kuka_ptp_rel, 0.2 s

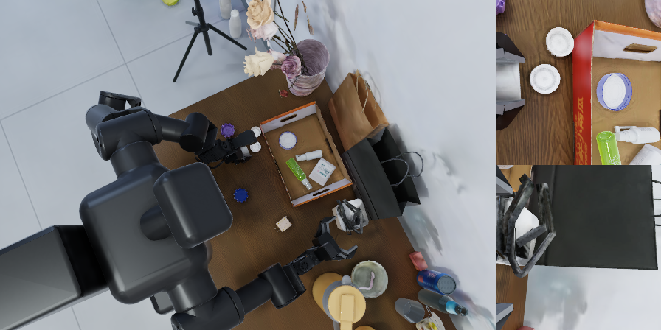R joints 21 -9 1 -107 -8 9 5, 456 -232 163, 95 14 -26, 14 -99 0, 107. L joints 22 36 -26 -120 55 41 45, 272 177 32, 50 -4 -86, -8 -100 0, 44. Camera 183 -98 1488, 5 15 -99, 90 -43 -2

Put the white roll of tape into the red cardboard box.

R: GRIP(106.0)
L: PTP_REL {A1 1.69, A2 1.32, A3 2.08, A4 -4.96, A5 3.32, A6 2.23, A7 3.20}
L: GRIP(0.0)
